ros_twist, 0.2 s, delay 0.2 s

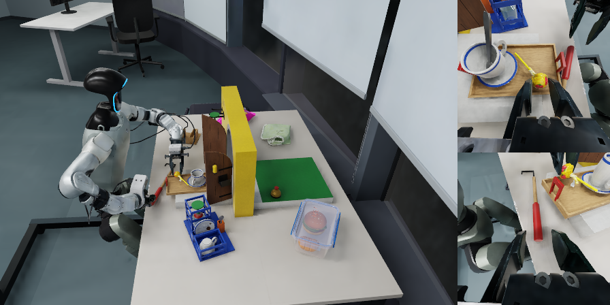R 136 -138 49, 28 78 -56, 95 -32 2, 37. L 237 -22 69, -2 -72 -69, -100 0 2, 24. Camera 367 -1108 909, 6 82 -57, 100 -8 0

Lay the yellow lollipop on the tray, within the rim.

right_twist: {linear: {x: 0.000, y: 0.000, z: 0.000}, angular: {x: 0.00, y: 0.00, z: 0.00}}
right_gripper: {position: 0.038}
left_twist: {linear: {x: 0.001, y: -0.002, z: -0.003}, angular: {x: -0.02, y: -0.01, z: -0.01}}
left_gripper: {position: 0.034}
